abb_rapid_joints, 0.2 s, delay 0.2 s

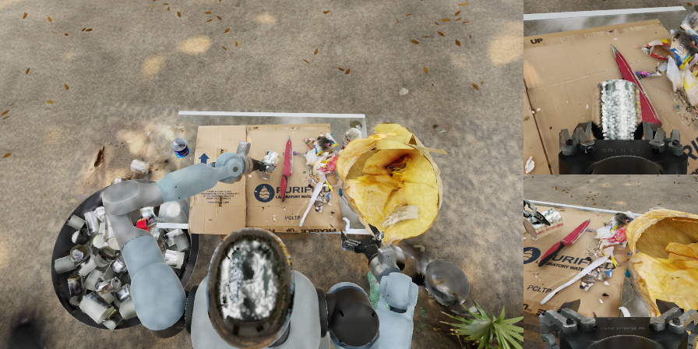R joints -111 78 73 137 17 -33 -38, 298 -335 588, 79 19 -59, 25 -97 2, 104. L joints -15 -56 64 -89 -113 27 -30, 588 -14 518, 43 -44 -79, -42 -87 25, 72. Camera -26 -28 1692, 43 3 -90, 2 -100 -2
T_ROB_R: MoveAbsJ [-111.1,78.1,72.6,136.8,16.9,-33.0,-38.3], vmax, fine, tool0;
T_ROB_R: g_MoveTo 103.6;
T_ROB_L: MoveAbsJ [-15.0,-55.9,64.4,-89.1,-113.3,26.8,-29.5], vmax, fine, tool0;
T_ROB_L: g_MoveTo 72.4;

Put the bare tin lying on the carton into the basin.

T_ROB_L: MoveAbsJ [-20.7,-51.9,63.6,-95.1,-118.7,29.4,-33.0], vmax, fine, tool0;
T_ROB_L: g_MoveTo 31.1;
